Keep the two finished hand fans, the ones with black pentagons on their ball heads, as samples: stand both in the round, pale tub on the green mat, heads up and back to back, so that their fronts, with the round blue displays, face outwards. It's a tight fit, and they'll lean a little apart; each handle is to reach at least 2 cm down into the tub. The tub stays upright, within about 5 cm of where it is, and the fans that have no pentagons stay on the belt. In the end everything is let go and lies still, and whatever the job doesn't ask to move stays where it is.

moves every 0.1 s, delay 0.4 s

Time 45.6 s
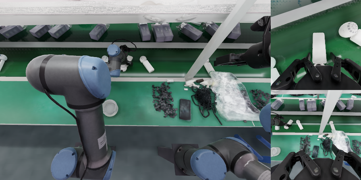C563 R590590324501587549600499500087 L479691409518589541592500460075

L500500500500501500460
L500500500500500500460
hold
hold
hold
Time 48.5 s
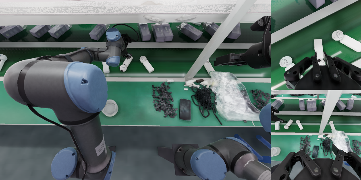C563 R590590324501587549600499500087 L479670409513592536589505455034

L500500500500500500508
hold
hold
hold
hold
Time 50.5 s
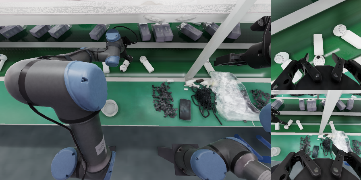C563 R590590324501587549600499500087 L476676404512596526591500458088

L501506502500500500494
L503511504500500500494
L504514506500500500495
L504511506
L503510504500499500494
L502510503500499500494
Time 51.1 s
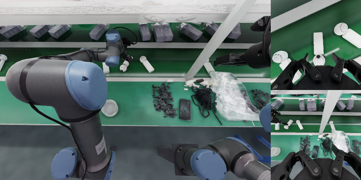C563 R590590324501587549600499500087 L476677404512596526591500458085

L503509503500499500494
L502508503
L502507502
L502507502
L502506501
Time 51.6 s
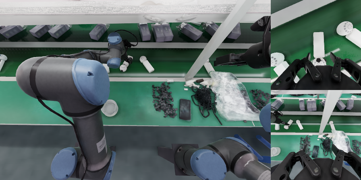C563 R590590324501587549600499500087 L477683406511596526591500459076

L502506501
L502504502
L502505501
L502504501
L502503501
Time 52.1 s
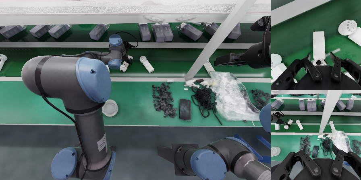C563 R590590324501587549600499500087 L477686406511596526591500459076

L501504501
L501503501
L501502501
L501502501
L502502501
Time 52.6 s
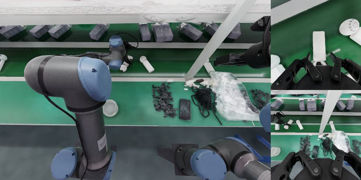C563 R590590324501587549600499500087 L478688407511596526591500459076

L502503501
L502502501
L501502502
L501502502
L501502501
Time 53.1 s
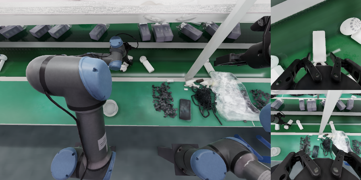C563 R590590324501587549600499500087 L478689407511596526591500459076

L501502501
L501501501
hold
hold
hold
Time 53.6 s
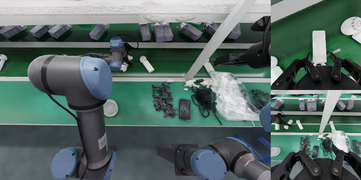C563 R590590324501587549600499500087 L478691407511596526591500459076

hold
L501500500500499500460
L501500500500499500460
L501500500500499500460
L500500500500500500460
L500501500500500499460
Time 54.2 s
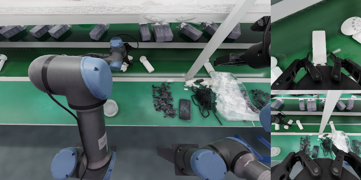C563 R590590324501587549600499500087 L478691408511596526591500459075

L500501500500500499460
L500501500500500500460
hold
hold
hold
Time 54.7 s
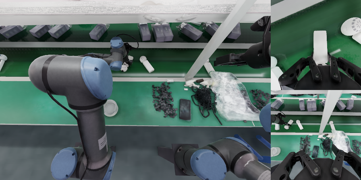C563 R590590324501587549600499500087 L478691408512596526592500460050

hold
L499492499
L499484499
L499470500
L500462502
L500472501
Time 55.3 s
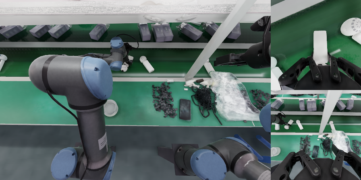C563 R590590324501587549600499500087 L479691408511596526592500460050

L500487501
L500498500
L500498500
L500498500
hold
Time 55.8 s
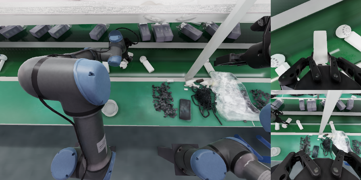C563 R590590324501587549600499500087 L478680408511596526592500460050

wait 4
L500500496499500501490
L499499483496501503490
L498498463492503507490
L496496443487505512490
L493493426484507516490
L488488413481509518490
L482482402480511520490
L476476396479513522490
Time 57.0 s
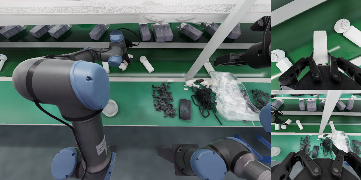C563 R590590324501587549600499500087 L478679399506598520591503458050

L471471394479515523490
L467466397478516523490
L464463404479517522490
L464462415481517520490
L466465428483516518490
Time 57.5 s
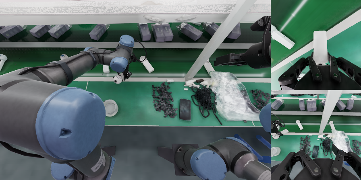C563 R590590324501587549600499500087 L470672356476597490580514441050

L471469443486513515490
L477476458489510511490
L485484475494507507490
L494494489497503503490
L499499497
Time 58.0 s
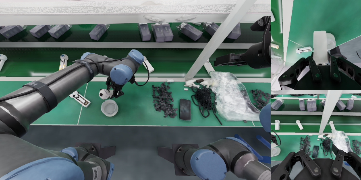C563 R590590324501587549600499500087 L454655316442577474557515419050

hold
hold
hold
L497501496495504506490
L494502489484513519490
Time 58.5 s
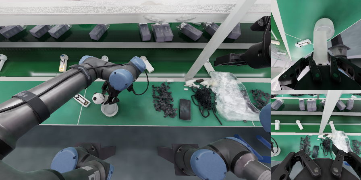C563 R590590324501587549600499500087 L449650307434570473549513414050

L494501488475521530490
L497500494478521527490
L500499499489512514490
L500500500497504503490
hold
hold
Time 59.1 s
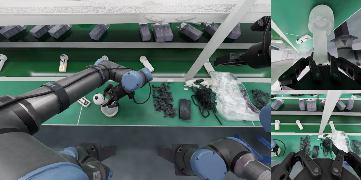C563 R590590324501587549600499500087 L447650304412541475528502404050

hold
hold
L500504500
L499507500
L499511501
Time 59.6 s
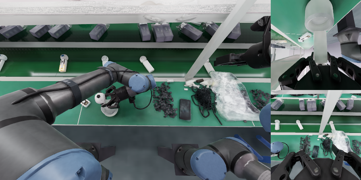C563 R590590324501587549600499500087 L447650304410538477524500403050

L499511500500500501490
L500512501499500502490
L500511500
L500511500
L500511500500500501490
L500511500
L500510500500500502490
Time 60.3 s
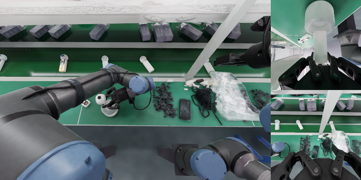C563 R590590324501587549600499500087 L447655304410537477525500403050

L500509500500500502490
L499509499499500503490
L499506499
L499505499
L499505500500501501490
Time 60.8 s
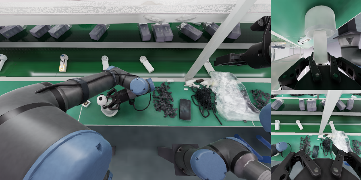C563 R590590324501587549600499500087 L447660304409535476525500403050

L499506500
L498505500499500502490
L499505499
L499504499
L499504500500500501490
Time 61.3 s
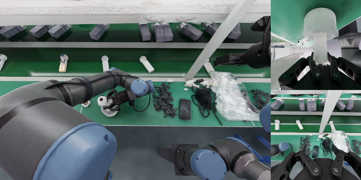C563 R590590324501587549600499500087 L446662304408533477525500403050

L499504500
L499505500
L500504500
L500503500
L500502500
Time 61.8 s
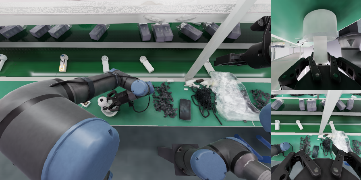C563 R590590324501587549600499500087 L446664304408531476525500403050

L500503500
L500503500
L500503500
L499503500
L499503500
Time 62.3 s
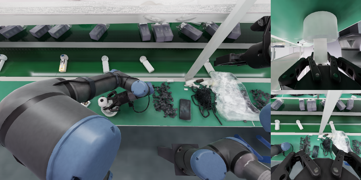C563 R590590324501587549600499500087 L446665304408531476525500403050

L499503500
L500503500
L500503500
L500500500
hold
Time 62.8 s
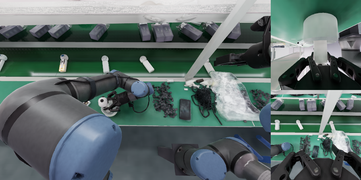C563 R590590324501587549600499500087 L446666304408530476525500403050

hold
hold
L500500500500500500524
L500500500500500500524
L500500500500500500524
L500500500500500500517
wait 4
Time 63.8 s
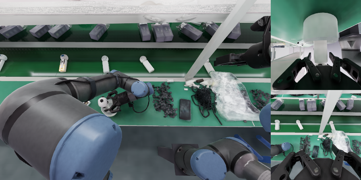C563 R590590324501587549600499500087 L446666304408530476525500403074

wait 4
L508494502
L515488504
L526478507500500499512
L531473508500501499512
L526460507499503494513
L517451504498505489500
L506442501497506484500
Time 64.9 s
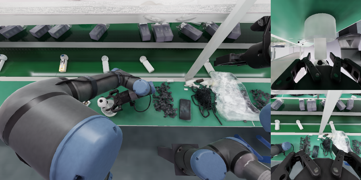C563 R590590324501587549600499500087 L449663305408530476525500403074

L503441501497507483500
L501440501497507482500
L501441501497507482500
L501462501499505489500
L500484500500502496500
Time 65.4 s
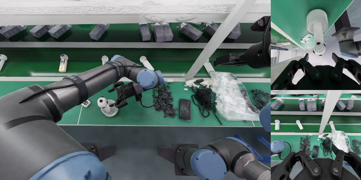C563 R590590324501587549600499500087 L457643307412543480519494402088

hold
hold
hold
hold
L500501500499500499500
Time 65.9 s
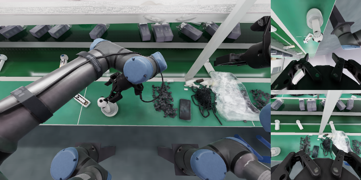C563 R590590324501587549600499500087 L457625307420558485510489401088

L498503501498500498500
L495506502495499497500
L490509503493498496500
L487512504491497494500
L485515506490497492500
L483518506489497490500
L481520507487497489500
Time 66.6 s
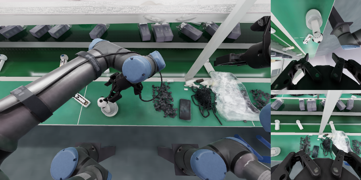C563 R590590324501587549600499500087 L456627308422560481511483402088

L478522507487497487500
L477523508487497485500
L476525508487497482500
L475525509488498480500
L473526510489499479500
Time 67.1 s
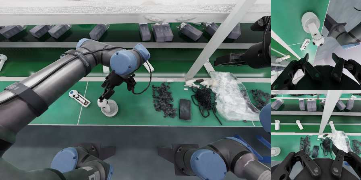C563 R590590324501587549600499500087 L449634310432566468511466407088

L472527510491499478500
L471527511493500477500
L471527511495501476500
L470526511497502476500
L469525511499502476500
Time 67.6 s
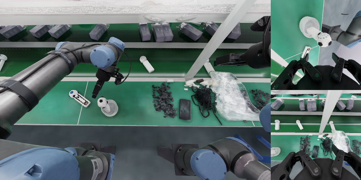C563 R590590324501587549600499500087 L438646314454575453500447415088

L467524511502502477500
L467522511504503478500
L467521511506504479500
L467519510507505480500
L466518509509505481500
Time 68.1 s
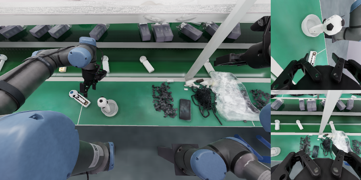C563 R590590324501587549600499500087 L424658320484585449478447418088

L466516508510505483500
L467515507511505486500
L469513506511504488500
L471512505511504490500
L473510504510504491500
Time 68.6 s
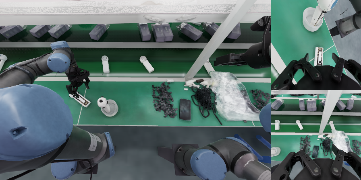C563 R590590324501587549600499500087 L409667325510591459457467416088

L476508502509504493500
L479506501508503494500
L483505501507503496500
L488504501505502497500
L493503500503501499500
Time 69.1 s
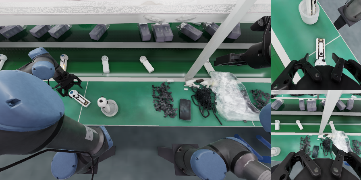C563 R590590324501587549600499500087 L395672327523594474447490416088

L497501500
L499500499
hold
hold
hold
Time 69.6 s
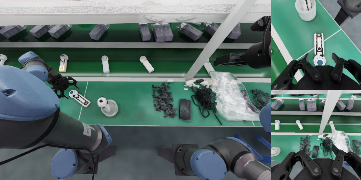C563 R590590324501587549600499500087 L389674328528594481444500417088

hold
L502505498500500500494
L504510495500500500494
L505513494500500500495
L505513495
L504512497500500500494
L503511497500500500494
L503510498500500500494
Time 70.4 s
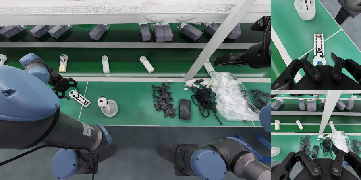C563 R590590324501587549600499500087 L390676326527594481444500417082

L503510498
L502509499
L502508499
L502507499
L503507499
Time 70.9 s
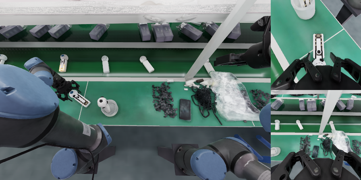C563 R590590324501587549600499500087 L392681325527594481444500417076

L502506499
L502506500
L502505500
L502505500
L502504499
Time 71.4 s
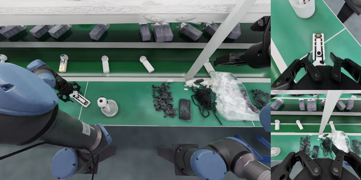C563 R590590324501587549600499500087 L392684324527594481444500417076

L501504499
L501503500
L501503500
L501503500
L501504500
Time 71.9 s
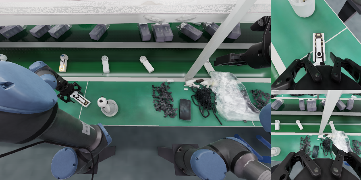C563 R590590324501587549600499500087 L393686324527594481444500417076

L501504500
L501504499
L502503499
L501503500
L501503500
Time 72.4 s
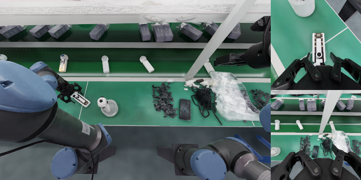C563 R590590324501587549600499500087 L393687324527594481444500417076

L501503500
L501502500
hold
hold
hold
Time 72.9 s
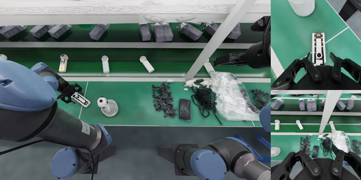C563 R590590324501587549600499500087 L393688323527594481444500417076

L501501500500500500460
L501501500500499500460
L500501500500499499460
L500500500500500500460
L499500500500500500460
L499500500500500500460
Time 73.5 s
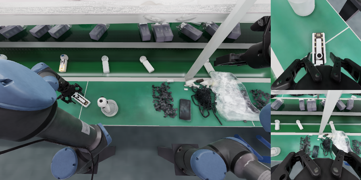C563 R590590324501587549600499500087 L393688324527594481444500417067

L500500500500500500460
hold
hold
hold
hold
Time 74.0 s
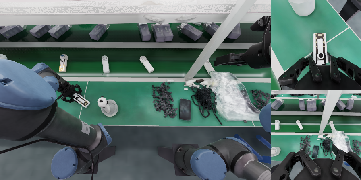C563 R590590324501587549600499500087 L393689324528594481444500417050

L500491500
L500483500
L499470501
L499465501
L499474501
L499489501
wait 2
L500499501
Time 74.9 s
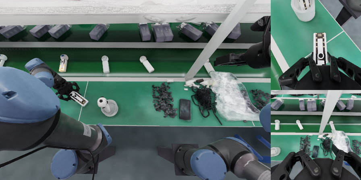C563 R590590324501587549600499500087 L394678323528594481444500417050

L502498501499499501490
L505498502497498502490
L509497502495497503490
L512496503494496504490
L515495502493496505490
L518494503492495507490
L520493503491495508490
